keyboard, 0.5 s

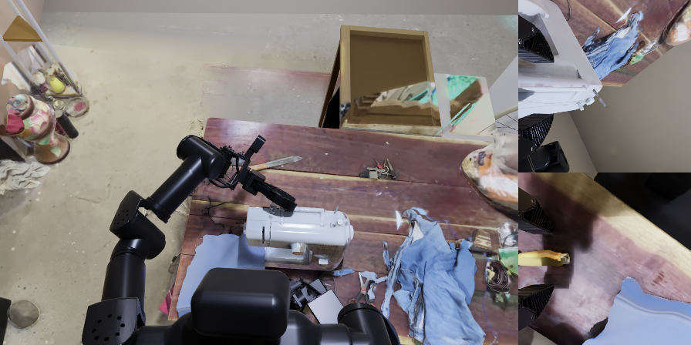R 110 1295 200, -12 98 13, -50 -17 85, 58. L 102 1041 426, 86 27 -43, -3 -82 -57, 60. Camera 1315, 0 89 45, 100 0 0

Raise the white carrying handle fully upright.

R> d2 r28 s8 z2 L> d1 r5 s7 x1
